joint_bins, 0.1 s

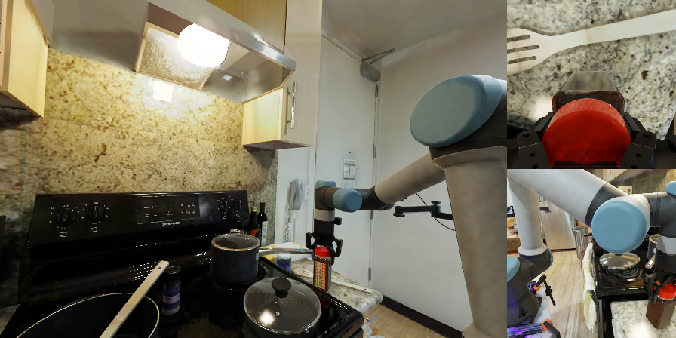R joints -205 -79 109 -120 -90 49, 531 -97 116, 0 0 -100, -96 -27 0, 55. Camera 69 591 441, 81 -59 1, -59 -80 4

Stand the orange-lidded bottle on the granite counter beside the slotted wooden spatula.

128 128 129 127 128 128 44
